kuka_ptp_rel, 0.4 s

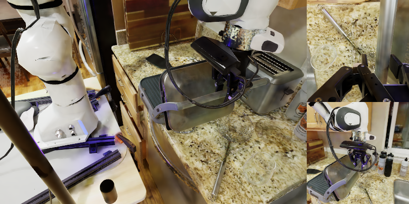R joints -15 -5 -17 -137 -1 133 -28, 411 -253 278, -1 0 -100, 5 100 0, 37. Camera 38 -569 664, 31 67 -68, 91 -42 0

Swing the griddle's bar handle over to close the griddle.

PTP_REL {A1 0.14, A2 -0.65, A3 0.21, A4 -0.20, A5 -0.18, A6 -0.40, A7 0.60}
GRIP(0.0)
